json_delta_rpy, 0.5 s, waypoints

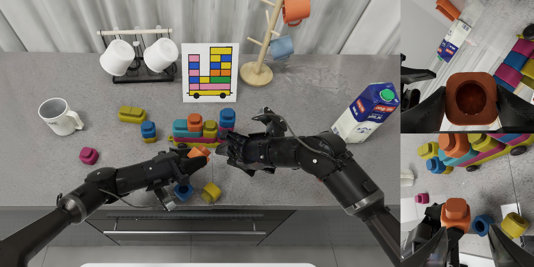R 277 -66 190, 38 58 -72, -17 -72 -67, 44. L 290 5 144, 40 -90 -19, 70 43 -58, 41. Camera -3 5 697, 55 -1 -84, 0 -100 1

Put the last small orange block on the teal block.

{"right": {"position": {"x": 5.3, "y": 14.7, "z": 3.8}, "rotation": {"roll": 5.0, "pitch": 2.4, "yaw": -1.0}, "grip": 0.46}, "left": {"position": {"x": -7.2, "y": -3.8, "z": 4.5}, "rotation": {"roll": -1.3, "pitch": -0.5, "yaw": -1.8}, "grip": 0.00}}
